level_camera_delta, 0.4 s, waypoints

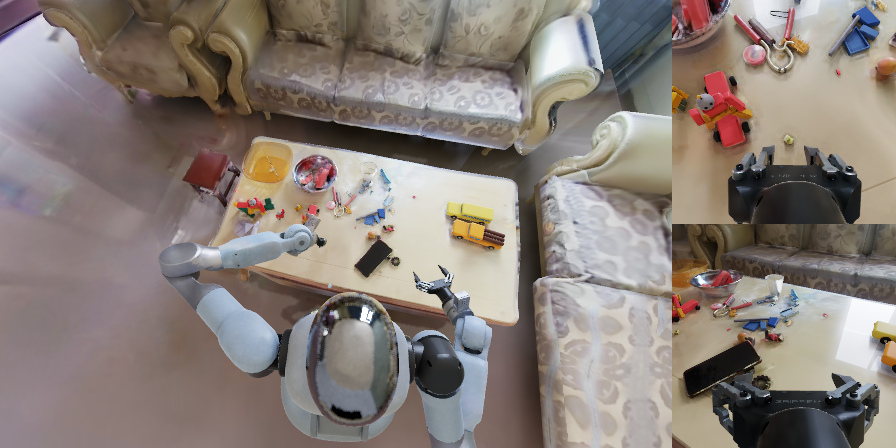R 349 1041 242, -21 56 80, 97 1 25, 103. L -72 1132 398, 21 93 32, 84 0 -54, 41. Camera 1186, 0 92 38, 100 0 0

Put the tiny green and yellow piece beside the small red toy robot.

L512547515500500500499
